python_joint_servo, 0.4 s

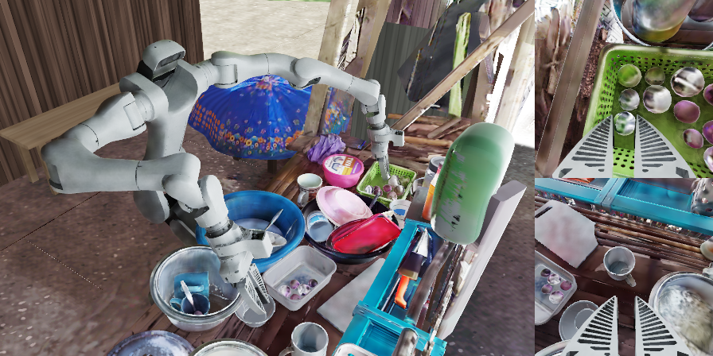R joints 42 -80 -109 -108 112 -66 -23, 413 -348 204, 41 8 -91, 31 -95 6, 27. L joints -21 53 133 -33 -102 49 -20, 417 640 26, 25 12 -96, 19 -98 -7, 34. Base. Camera 805 -961 1080, -43 70 -56, 85 52 0
right.servo_j([0.728, -1.398, -1.897, -1.889, 1.949, -1.149, -0.403])
right.gripper.move(0.027)
left.servo_j([-0.362, 0.921, 2.323, -0.582, -1.779, 0.863, -0.357])
left.gripper.move(0.034)
base.move(0.000, 0.000, 0.000)

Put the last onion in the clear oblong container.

right.gripper.move(0.028)
left.servo_j([-0.464, 0.986, 2.336, -0.713, -1.772, 0.907, -0.281])
left.gripper.move(0.031)
